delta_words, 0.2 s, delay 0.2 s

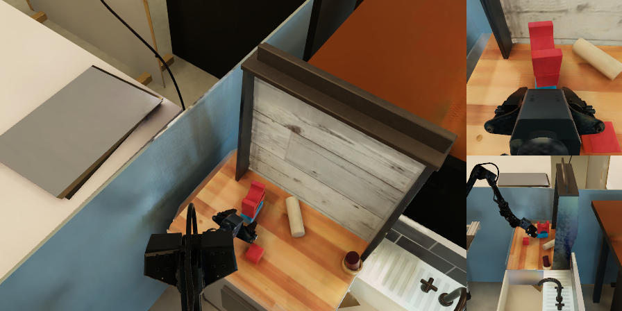R 20 816 374, 44 60 67, 83 1 -55, 45. Camera 843, 0 83 56, 100 0 0

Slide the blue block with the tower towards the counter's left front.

R right 4 down 8 away 4 tipaway 0 close 45
